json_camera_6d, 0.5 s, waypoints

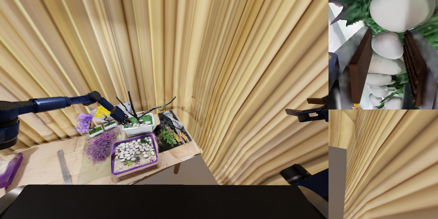R 506 -13 426, 0 -14 99, 88 -47 -7, 75. L -280 116 906, 44 61 66, -7 -71 71, 23. Base. Camera 844, 0 -71 -70
{"right": {"position": [0.506, -0.013, 0.426], "rotation": [-0.473, -0.873, -0.119, 0.881, -0.468, -0.067], "gripper": 0.075}, "left": {"position": [-0.280, 0.116, 0.906], "rotation": [-0.895, 0.356, 0.269, -0.069, -0.706, 0.705], "gripper": 0.023}, "base": [0.000, 0.000, 0.000]}

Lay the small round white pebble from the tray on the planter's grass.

{"right": {"position": [0.507, -0.013, 0.426], "rotation": [-0.473, -0.873, -0.119, 0.881, -0.468, -0.067], "gripper": 0.075}, "left": {"position": [-0.279, 0.118, 0.907], "rotation": [-0.895, 0.355, 0.271, -0.067, -0.706, 0.705], "gripper": 0.017}, "base": [0.000, 0.000, 0.000]}
